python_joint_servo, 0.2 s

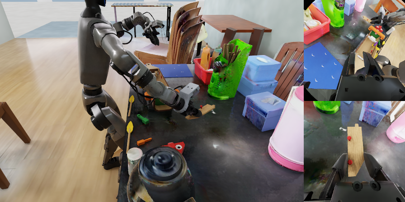R joints -12 -82 45 29 76 -14 18, 275 -398 79, 80 0 -60, 14 -97 18, 38. L joints -60 50 -18 4 -28 64 -72, 312 75 225, 11 -81 -58, -89 -34 30, 18. Camera -124 -886 519, 33 78 -54, 92 -39 0
right.servo_j([-0.207, -1.428, 0.786, 0.509, 1.321, -0.247, 0.307])
right.gripper.move(0.038)
left.servo_j([-1.048, 0.867, -0.310, 0.067, -0.483, 1.121, -1.257])
left.gripper.move(0.018)

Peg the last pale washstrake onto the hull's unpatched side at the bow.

right.servo_j([-0.169, -1.515, 0.791, 0.394, 1.212, -0.383, 0.288])
right.gripper.move(0.000)
left.gripper.move(0.019)
